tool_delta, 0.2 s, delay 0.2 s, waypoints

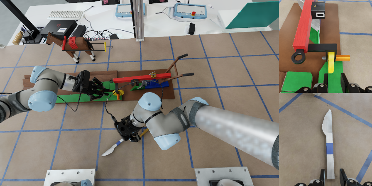R -104 663 48, -41 86 -31, -61 0 79, 28. L -219 607 282, 71 71 5, 8 0 -100, 24. Camera 696, -4 91 41, 100 5 0

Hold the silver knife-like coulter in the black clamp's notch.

R499499511501500500499 L500500499500500500501
